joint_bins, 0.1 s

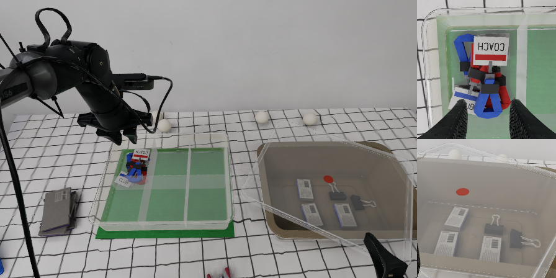R joints 5 0 3 4 19 -6, 177 -274 145, 94 10 -33, 12 -99 3, 100. L joints -12 107 -86 0 59 -11, 412 213 133, 21 -1 -98, -1 -100 0, 28. Camera 13 18 546, 69 2 -73, 0 -100 -3

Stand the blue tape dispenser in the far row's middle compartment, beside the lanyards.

128 128 128 128 128 128 255 128 128 128 128 128 128 80
